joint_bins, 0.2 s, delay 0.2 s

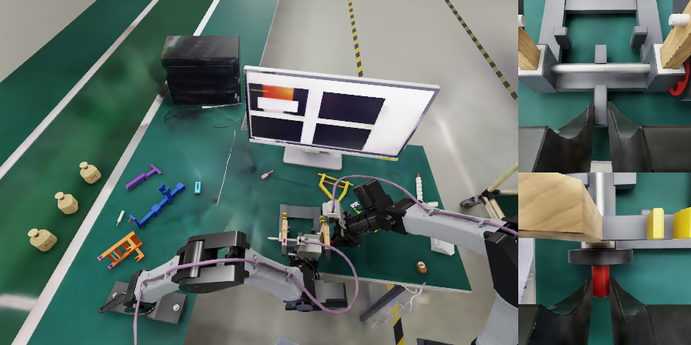R joints 42 112 69 -20 -36 -42, 259 -80 43, -12 69 -72, 99 8 -9, 15. L joints -81 132 85 -32 -69 -79, 212 16 24, 93 8 -35, 9 -100 0, 12. Camera -141 80 869, 60 11 -79, 18 -98 0

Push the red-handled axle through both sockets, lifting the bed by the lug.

128 128 128 128 128 128 0 128 128 128 128 128 128 66
